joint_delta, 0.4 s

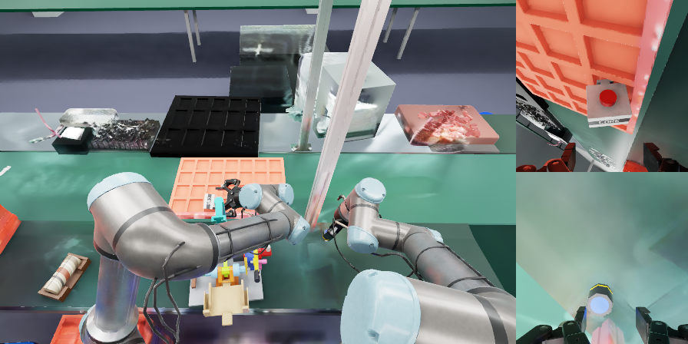R joints 78 -88 127 -137 -80 -63, 483 -232 89, 17 14 -98, -77 63 -5, 56. L joints 45 -63 99 -86 -39 -165, 581 207 121, 27 83 -48, -90 5 -42, 74. Camera -59 10 974, 68 4 -73, 5 -100 0

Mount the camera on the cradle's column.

R501513485511495551499 L497511503505511464499
